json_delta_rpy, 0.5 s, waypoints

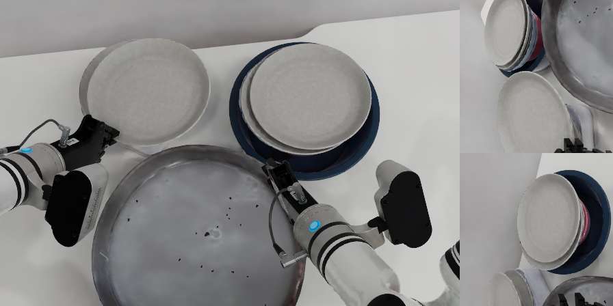R 380 -36 200, 68 20 -71, -66 -28 -70, 15. L 482 183 167, 50 -46 -73, -60 43 -68, 5. Camera 167 54 939, 32 -5 -95, -14 -99 0

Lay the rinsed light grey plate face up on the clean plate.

{"right": {"position": {"x": 22.4, "y": -79.6, "z": -10.4}, "rotation": {"roll": -2.1, "pitch": 1.1, "yaw": 9.3}, "grip": 0.24}, "left": {"position": {"x": 42.1, "y": 24.6, "z": -29.3}, "rotation": {"roll": 0.2, "pitch": 2.0, "yaw": 0.1}, "grip": 0.00}}
